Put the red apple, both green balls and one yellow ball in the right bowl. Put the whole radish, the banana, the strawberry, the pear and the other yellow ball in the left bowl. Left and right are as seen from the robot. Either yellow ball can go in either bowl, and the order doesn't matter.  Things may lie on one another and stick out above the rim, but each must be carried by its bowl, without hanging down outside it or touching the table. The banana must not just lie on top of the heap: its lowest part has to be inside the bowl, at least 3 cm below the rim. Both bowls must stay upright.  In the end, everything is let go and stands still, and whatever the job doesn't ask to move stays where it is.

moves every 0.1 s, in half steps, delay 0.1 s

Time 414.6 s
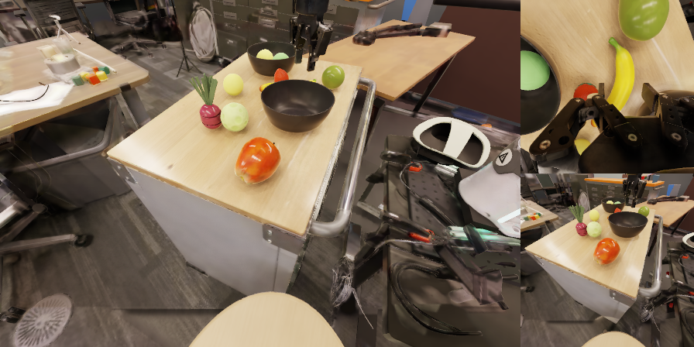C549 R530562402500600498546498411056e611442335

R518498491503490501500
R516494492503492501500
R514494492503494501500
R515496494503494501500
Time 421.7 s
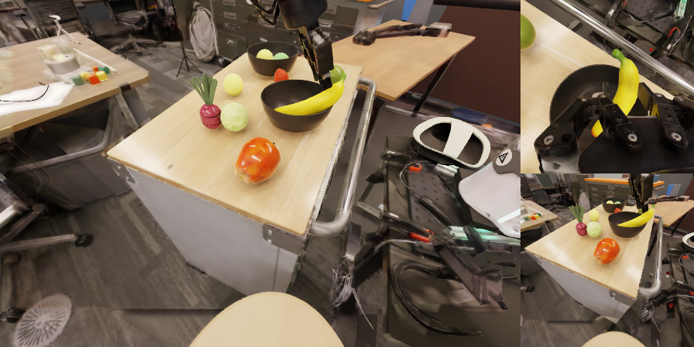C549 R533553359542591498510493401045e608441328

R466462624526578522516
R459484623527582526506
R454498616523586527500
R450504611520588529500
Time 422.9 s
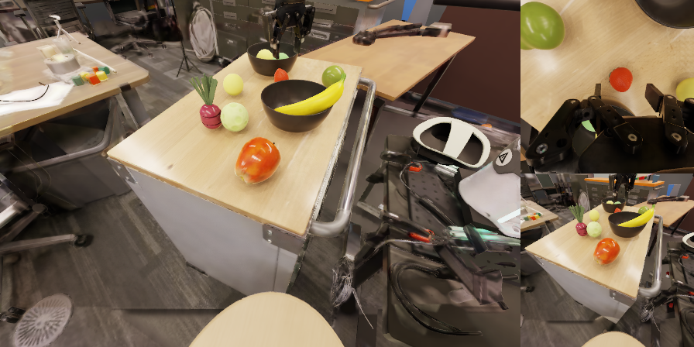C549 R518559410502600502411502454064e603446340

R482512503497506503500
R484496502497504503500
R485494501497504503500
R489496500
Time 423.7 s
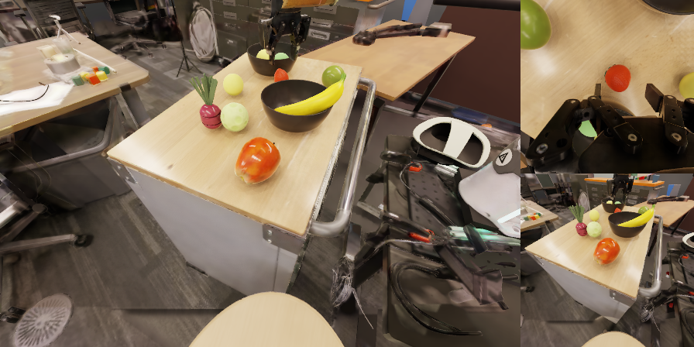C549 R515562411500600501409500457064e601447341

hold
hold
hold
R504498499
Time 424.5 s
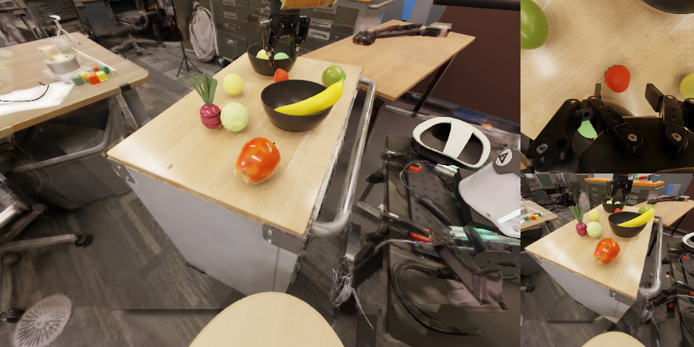C549 R515562411500600500409500458064e600448342

R502532499
R502566499
R500584500
R499594503
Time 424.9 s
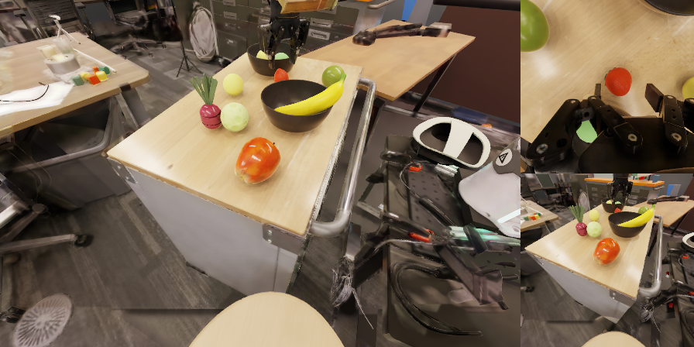C549 R515564410501600499410501457064e599448342

R497568503503500503460
R497540503504500505460
R497516503504500505460
R496502501502500506460
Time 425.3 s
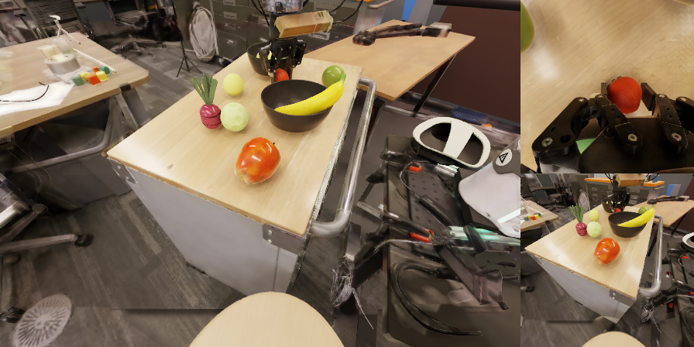C549 R516576410503600499410502457047e594452345

R496500501502500506460
R496500501502500506460
R498502501504500505460
R502502499501500504460
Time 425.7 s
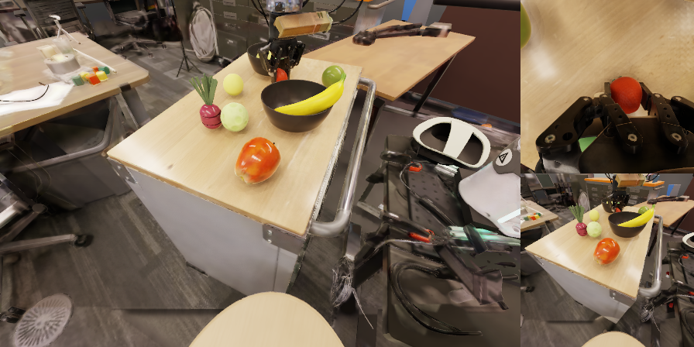C549 R515576411501600499410501457042e595452345

R505474496
R505446496
R507400485500502500490
R511364472499506498490
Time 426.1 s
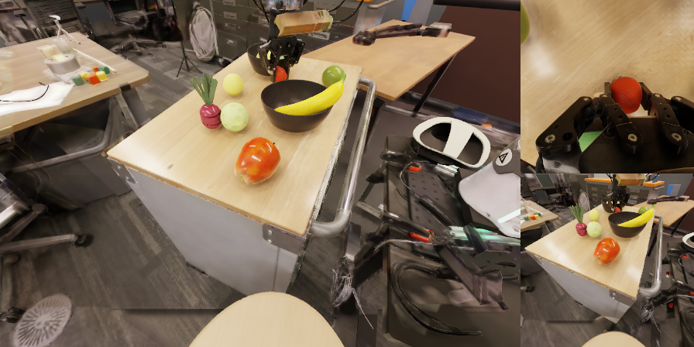C549 R514573411499600500410499457042e596450344

R521360426499520496490
R527372385499534496490
R534420348500544494490
R544464325501548491490
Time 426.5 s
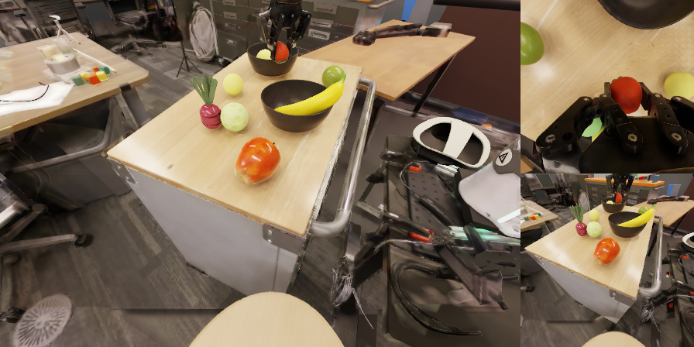C549 R514556405497600499407497463042e604445338

R549518338501544491490
R549554359503538492490
R537578413504526494490
R529588453505518496490
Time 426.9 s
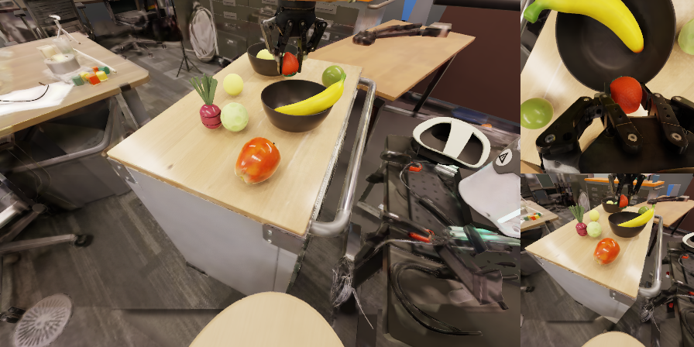C549 R518556378499600497401498484042e614440329

R518562485506510498490
R509536501506508498490
R500512506506506498490
R497502508506504498490
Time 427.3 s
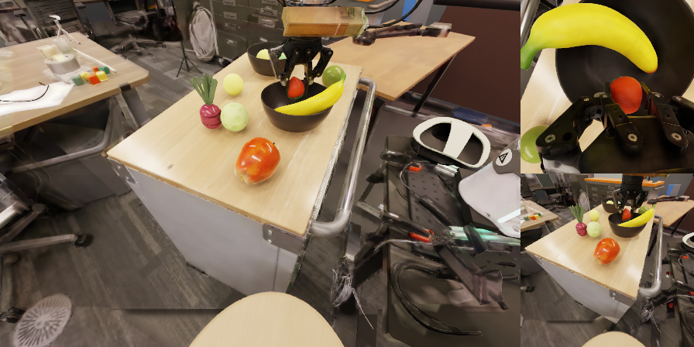C549 R521566373499600498401499489042e614440328

R495498508505504496490
R497500508505504496490
R496500506
R493500505
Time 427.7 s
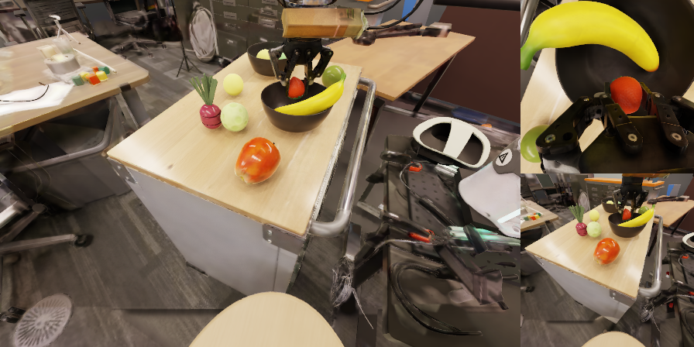C549 R521566373499600499401499490042e614440329

R493500503
R494500500
hold
hold
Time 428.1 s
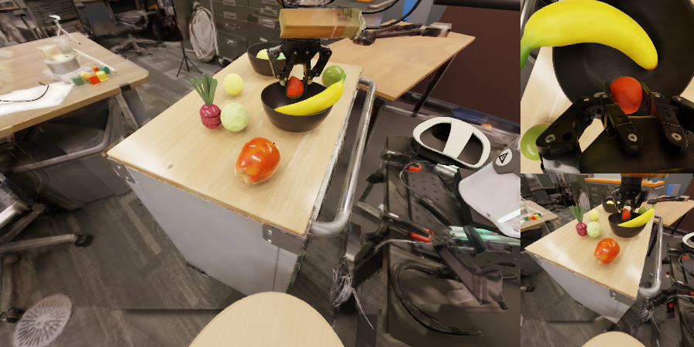C549 R521566374500600500400500491042e613440329

hold
hold
R504498499
R504498499
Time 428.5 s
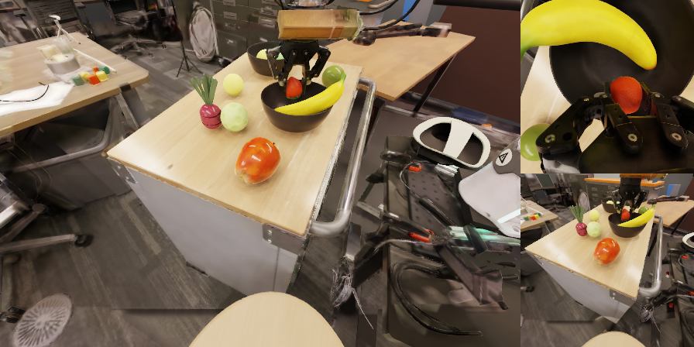C549 R520566374500600500400500491042e613440329

R504498499
hold
hold
hold
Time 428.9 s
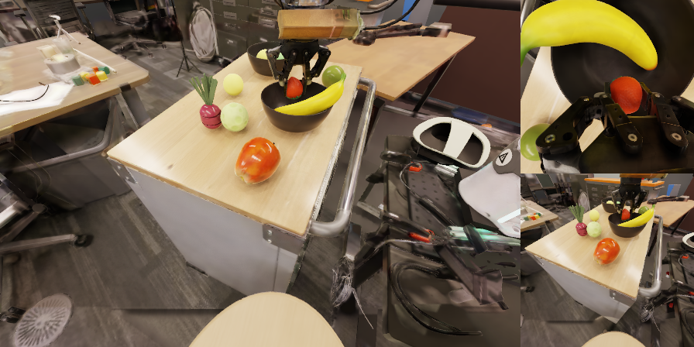C549 R520566374500600500400500491042e612440329

hold
R503520501
R503542501
R503554501
R501560502
R497546503501500504514
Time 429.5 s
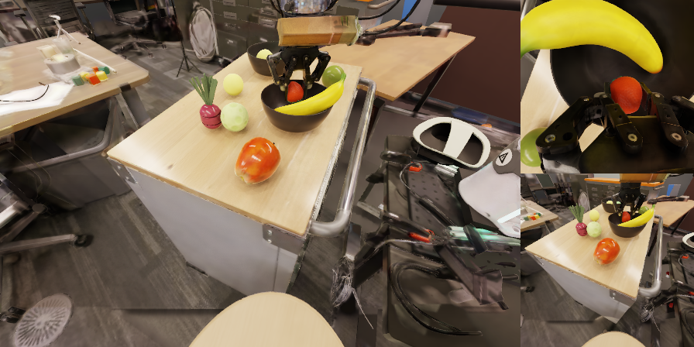C549 R521570373502600499400502491042e611441330

R497530503502500506512
R497516503502500506512
R497508503502500506506
R497506503502500506500
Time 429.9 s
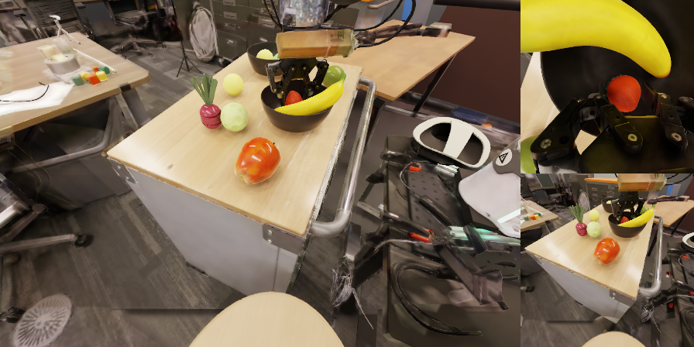C549 R521574374503600499400503491054e608442331

R497506503502500506500
R499478503
R503450501
R495402504
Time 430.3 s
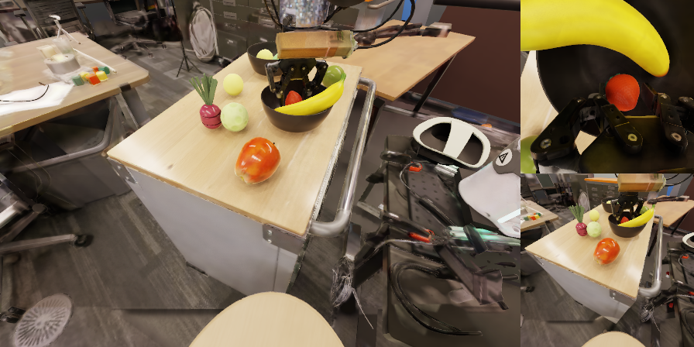C549 R520573374501600500400501491054e609442331

R492362507
R458372529500474500524
R423398551499450498524
R399444566499428496521
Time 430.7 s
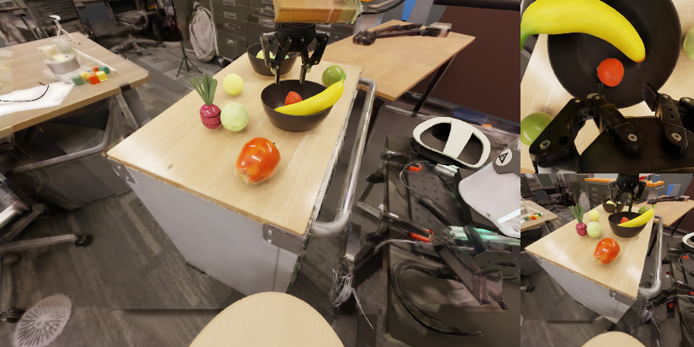C549 R516558376498600501401498485061e613440329

R386482576497416493511
R377506581496410491500
R371516582495408491500
R368520581495414493500
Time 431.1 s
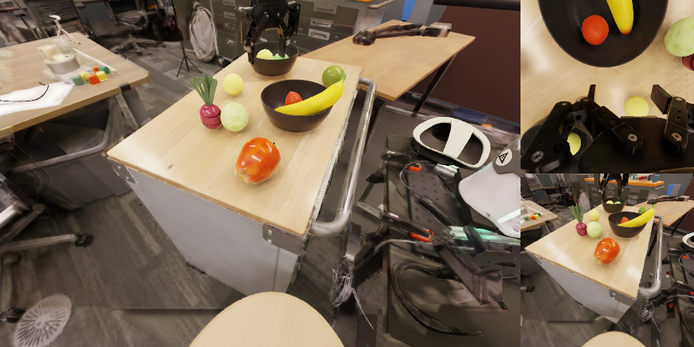C549 R501552386498600503415500447078e603444333

R365520577493420494500
R390540559494444496500
R413558542492466497500
R447550523492482497500
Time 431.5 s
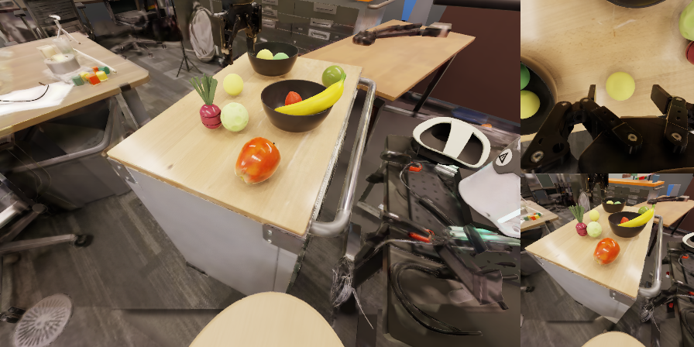C549 R485556396499600503438502421078e589454341

R469530510492490497500
R482504503493492498500
R489490498493494498500
R494486496493496498500
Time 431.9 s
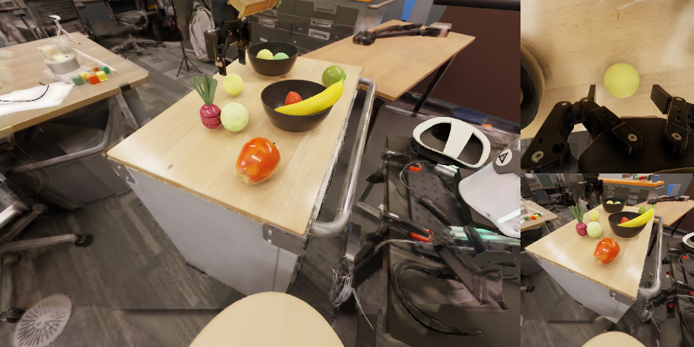C549 R481563399500600503442502419078e582460344

R496488495493496498500
R497494497494498500500
hold
R499504498
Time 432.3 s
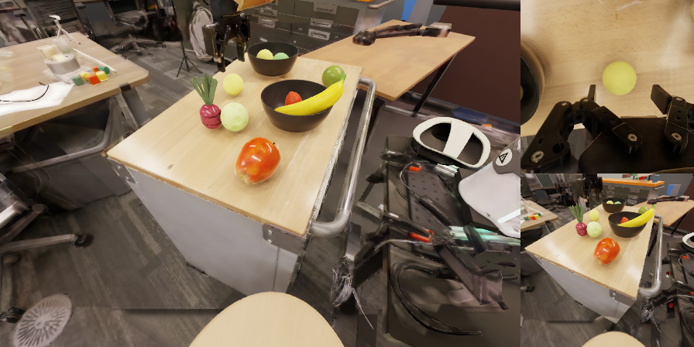C549 R480560399500600501443501418078e582460345

R499504498
hold
hold
hold
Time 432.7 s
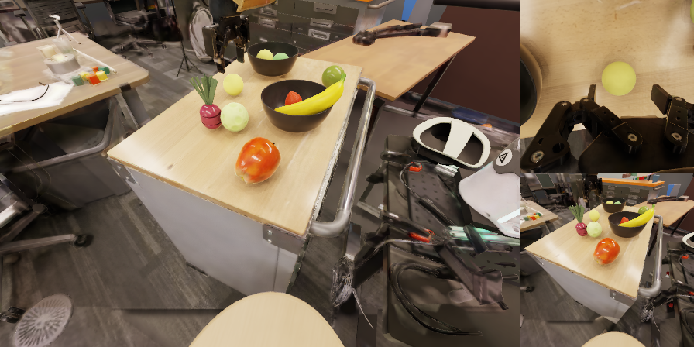C549 R480561399500600500443500418078e582461345

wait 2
R502532499
R502566499
R500586500
R498594501
R496568501503500503460
R496536501503500503460
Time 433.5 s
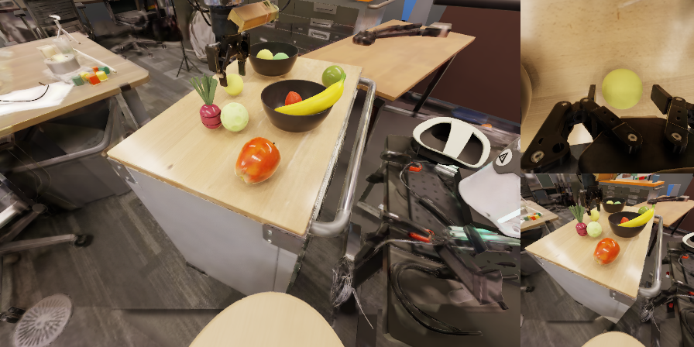C549 R480570398502600499443500418078e580464346

R496512501503500503460
R496500501504500505460
R496498501504500505460
R496498501504500505460
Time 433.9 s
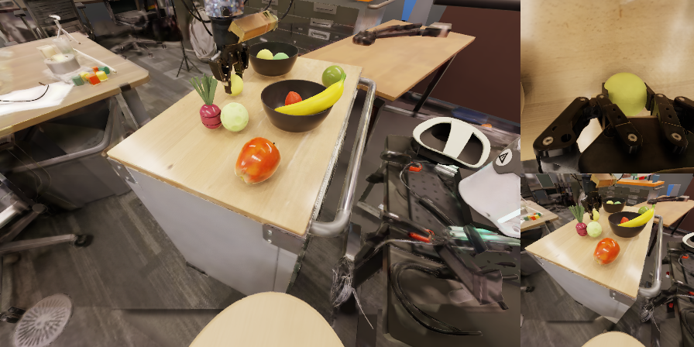C549 R480575398502600498443500418048e578466347

R500500500503500503460
R504500499503500501460
R506472498
R506442498
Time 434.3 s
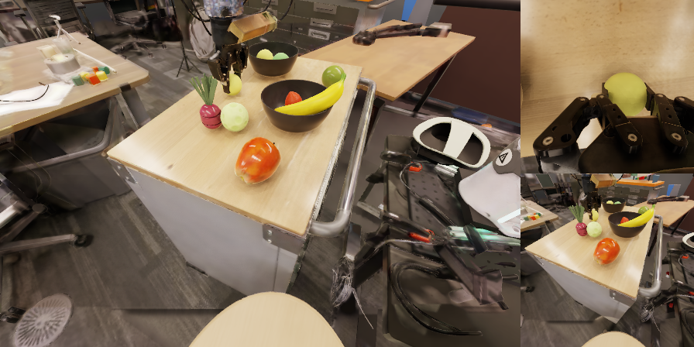C549 R479575399500600499443500418048e578465347

R509394495
R516356492
R556366457
R590390427
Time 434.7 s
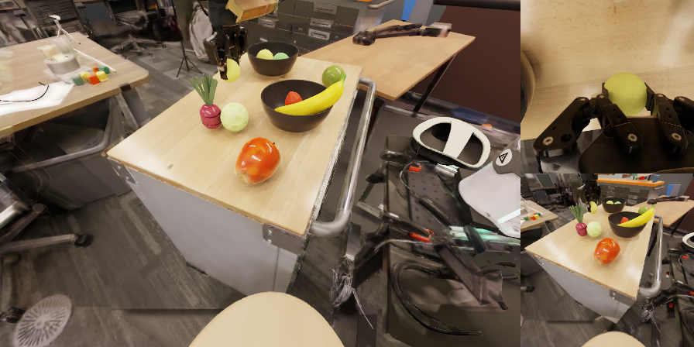C549 R479562398498600500443499418048e583460345

R628438398
R652474377498502494490
R656496376
R652506382
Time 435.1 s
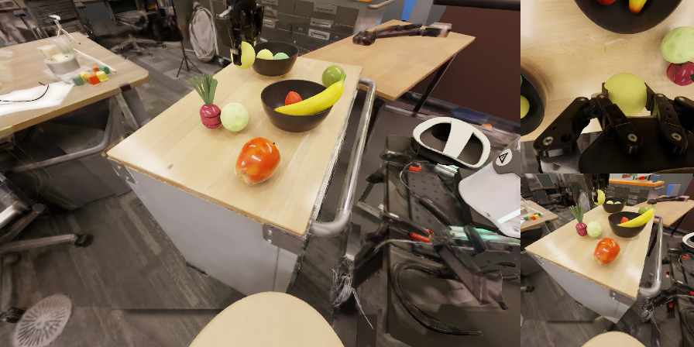C549 R492552385500600499445499417048e595449337

R619530409
R591550435
R554544467
R527528486
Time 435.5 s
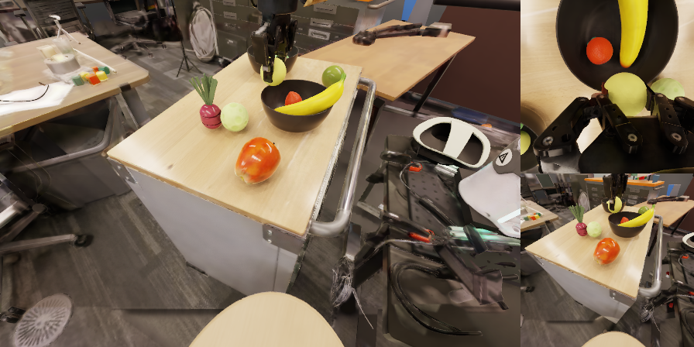C549 R509556372500600499445499417048e609441330

R510508498
R499494503
R497490503
R497490503
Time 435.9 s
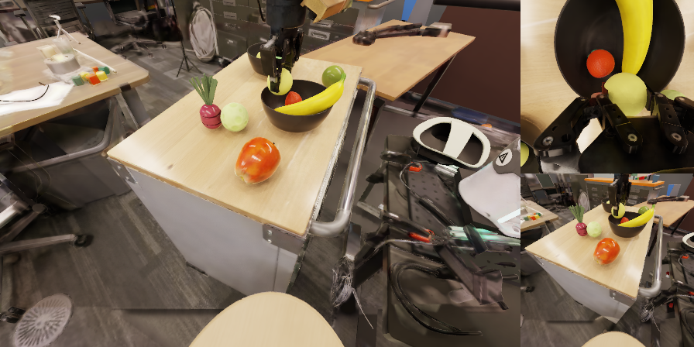C549 R511560370500600499445499417048e610441329

R497492503
R499496503
hold
hold
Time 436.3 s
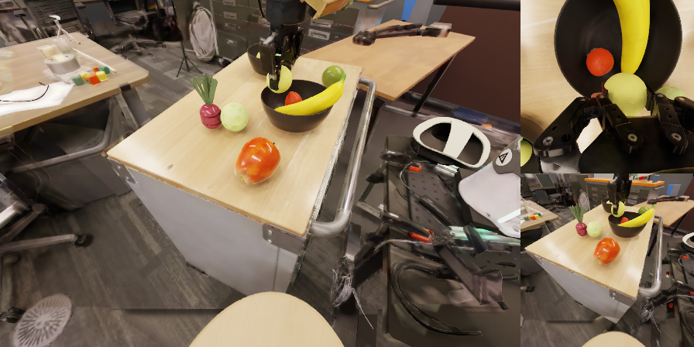C549 R511559370499600499443499418048e610441329

hold
hold
hold
hold
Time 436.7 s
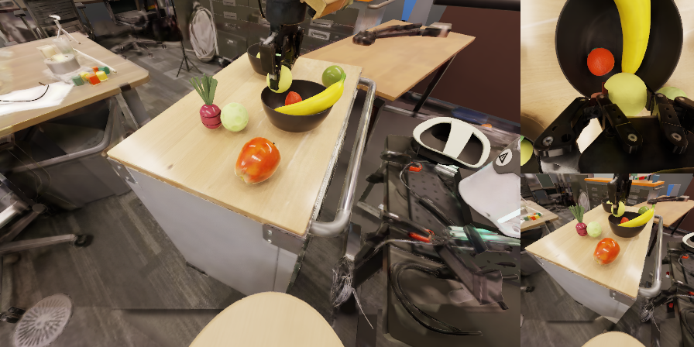C549 R511559371499600500443499418048e610441329

R498518494
R498534490
R498548490
R495556493
R495544498500500500520
R494528502500500500520
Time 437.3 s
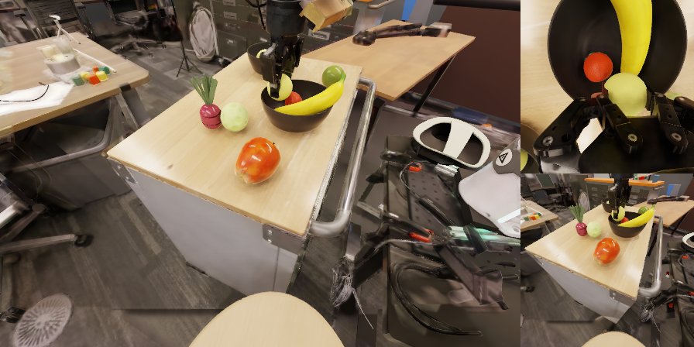C549 R511563369500600500443500418048e609441329

R494516502500500500520
R494508502501500502513
R494506502
R494506502
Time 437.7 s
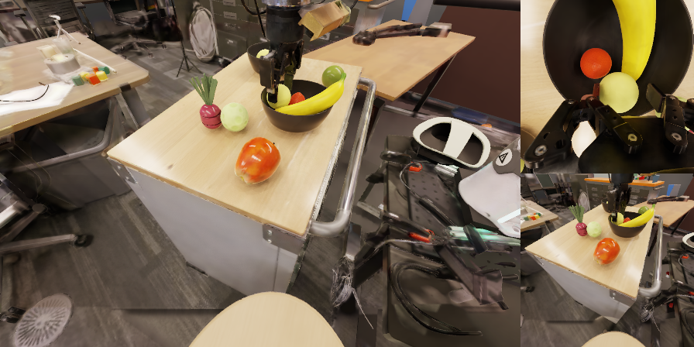C549 R511565369500600499443500418068e608442330

R496480501
R498454501
R486412497500496500500
R476376494499490498500
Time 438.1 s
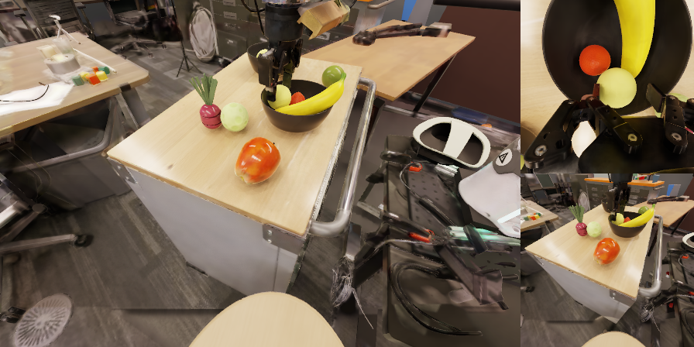C549 R510564369499600500443499418068e608442329

R442372482499470496478
R412384472499452496478
R381426464499436496481
R360464464498426494492
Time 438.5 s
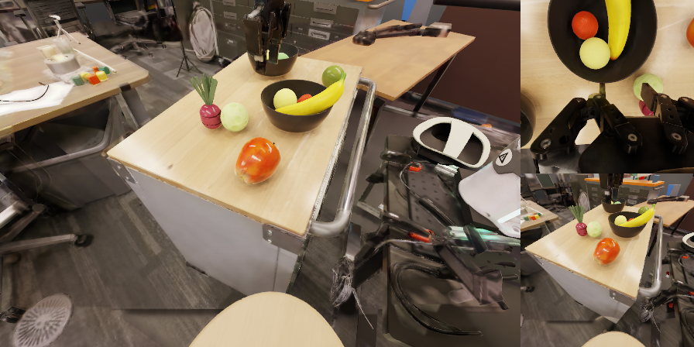C549 R501546366497600501455500411049e609441328

R355494468497428493500
R355510474496432491500
R371512483496444491500
R386508488497454493500
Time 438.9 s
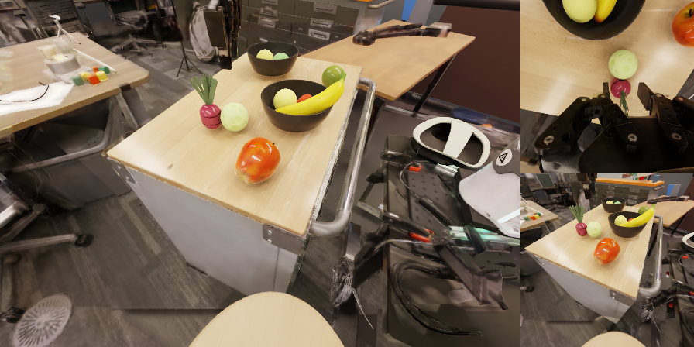C549 R482543360497600501486501401045e597446330

R423502495498470494500
R455496500498480494500
R480492503498488494500
R493490505498492494500
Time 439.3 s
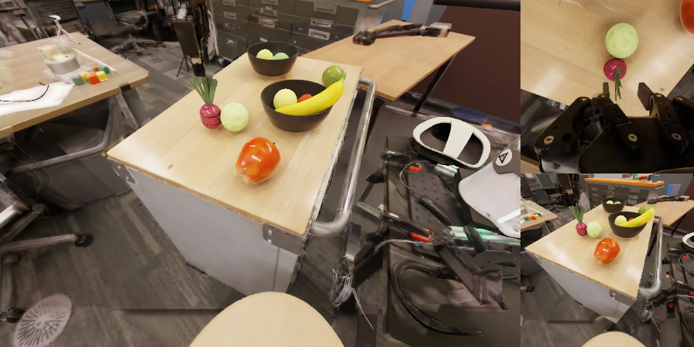C549 R470545358498600501499501400045e587453333

R499490503498492494500
R503492501498492494500
R501494502499494496500
hold
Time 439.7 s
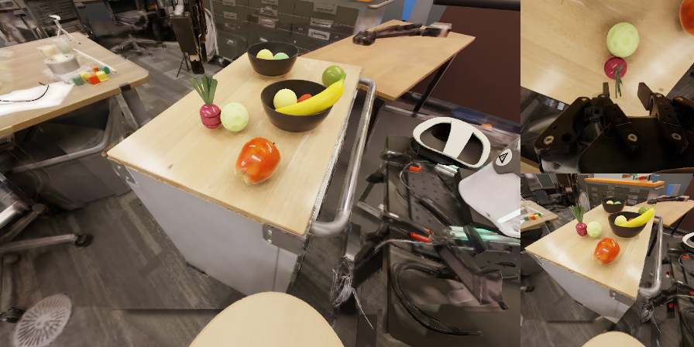C549 R470544359499600501502501400045e585454333

hold
hold
hold
hold
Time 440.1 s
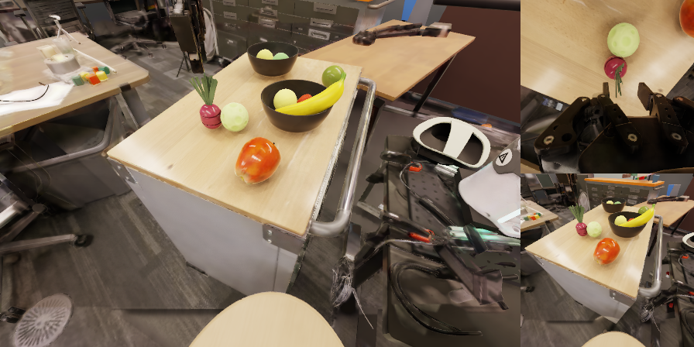C549 R469544359500600500503500400045e585455333

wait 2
R502516499498508501500
R502534499498514501500
R500556500498518501500
R499574498499518503500
R497574499500514504500
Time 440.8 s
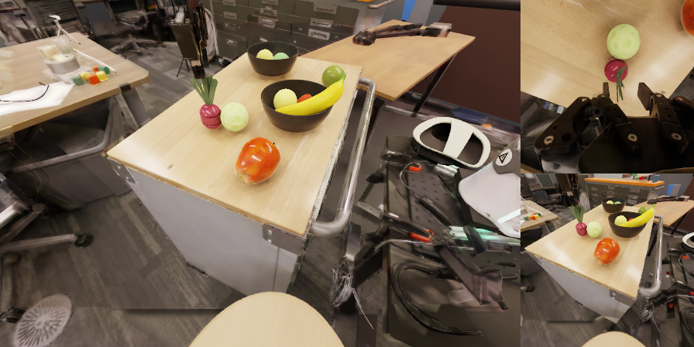C549 R470546359502600500501500400045e584455333

R497568499500510504500
R499542498500508504460
R499522498501508504460
R499508498502508506460
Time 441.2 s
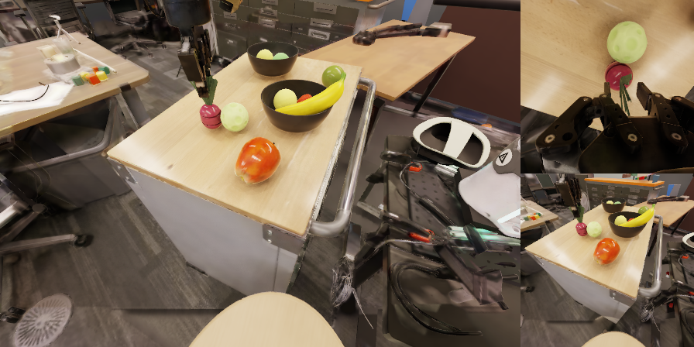C549 R470557359503600499498499400037e581458334

R497502499502508506468
R499502498502506506478
R499502498502506506488
R501502497501504504490
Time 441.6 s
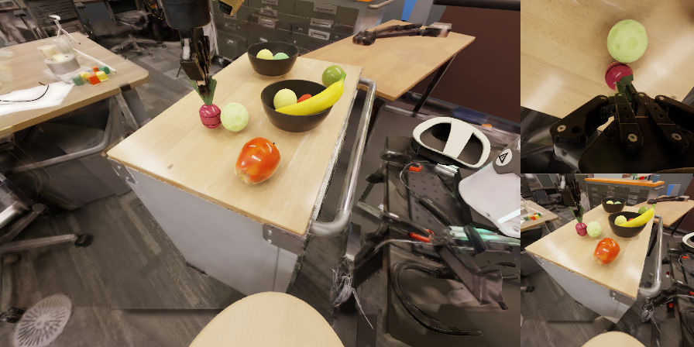C549 R469557359502600499497500400010e581458334

R505502496501504502490
R505476496501502502490
R505448496
R517402500499504503490
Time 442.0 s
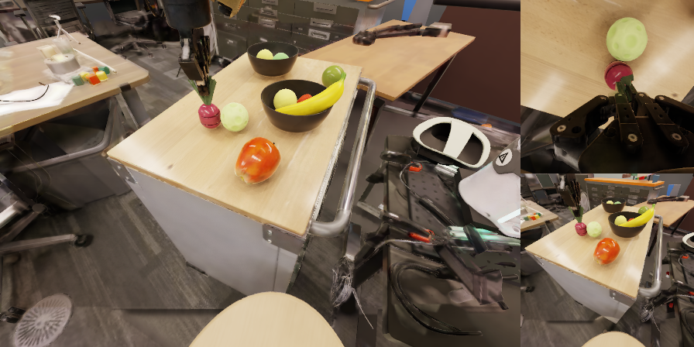C549 R469556359500600500495500400010e582457334

R530364501498506505490
R579362506494516513490
R622376507490526519490
R667422511488536526490
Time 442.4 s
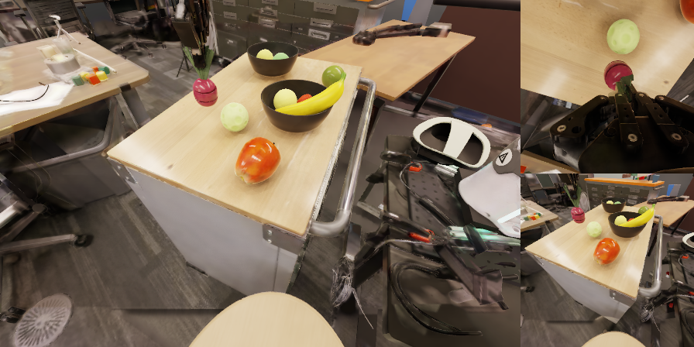C549 R470543360495600501492501400010e588452332

R691458512487540533490
R705486509485544538490
R710498505483546541490
R711500503482546541490
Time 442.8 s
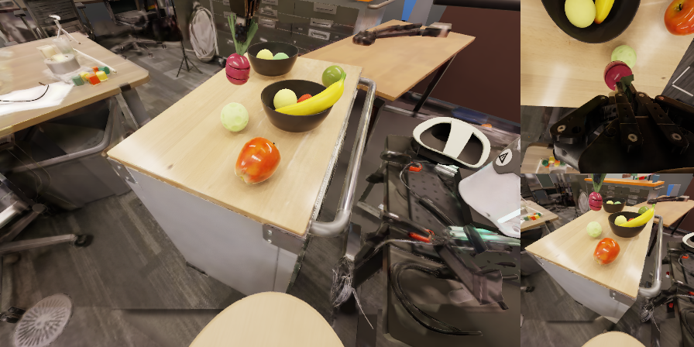C549 R494533365478597497469490405010e617440325

R705496503482542541490
R691490502483536539490
R675484504486530535490
R646482502490522530490
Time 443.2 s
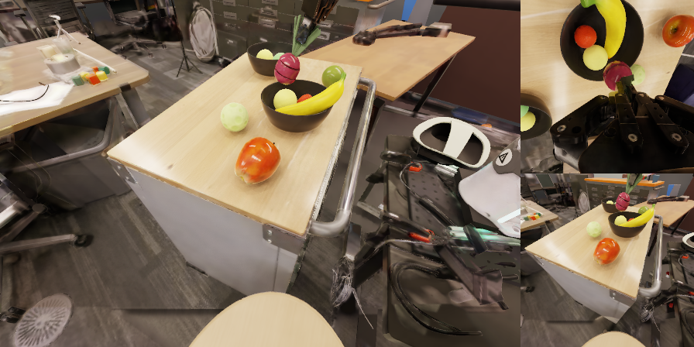C549 R523535368459591495450473418010e646438315

R622480500493516526490
R576478497496506519490
R538478498501500513490
R511478500503496507490
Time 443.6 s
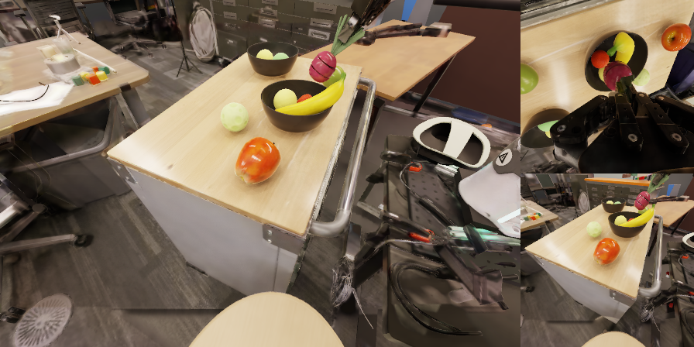C549 R541535368449586495445463425010e666445307

R497480503503494503490
R493482509503494503490
R491484510
R493484509
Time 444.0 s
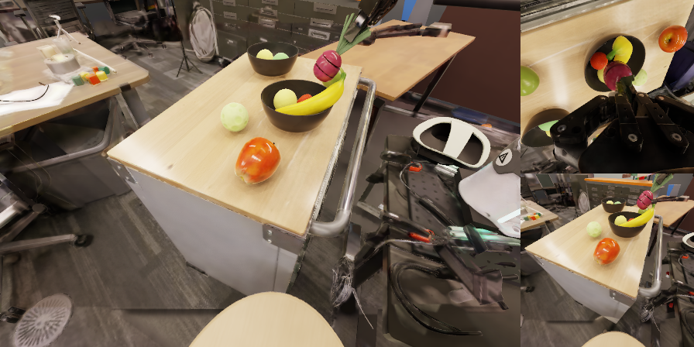C549 R542534367447585495446462425009e669446305

R493486509
R494490507
R496496501
hold
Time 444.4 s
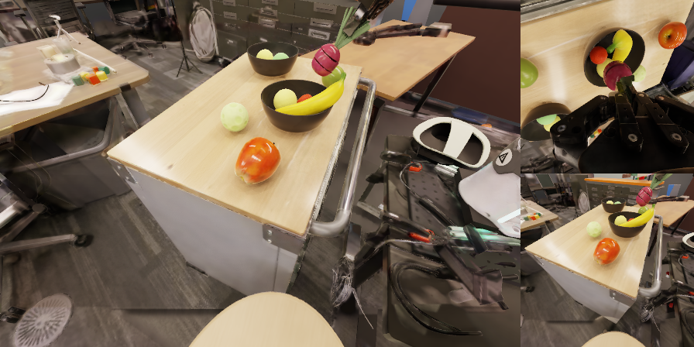C549 R542532368446584496448462424009e669446305

R499504498
R499504498
hold
hold
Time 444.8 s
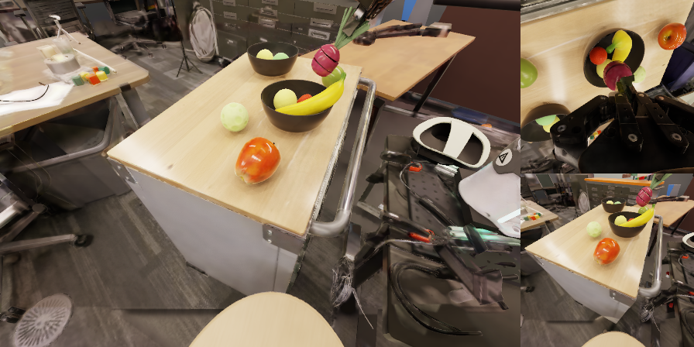C549 R541532368447585495448463423009e668446305

hold
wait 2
R498516494
R494532490
R494554490
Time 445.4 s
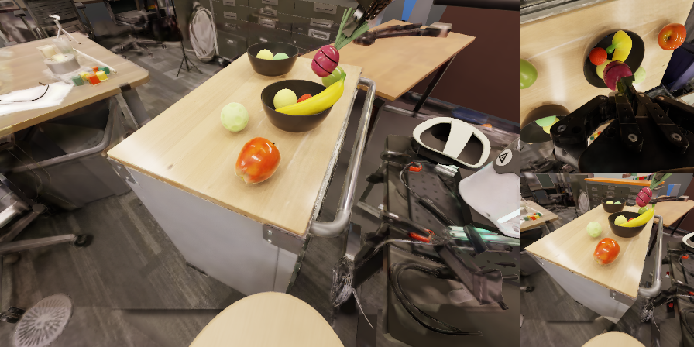C549 R541533368447585495448462424009e668446305

R493570492
R494570496
R496562500
R496542501503502501522
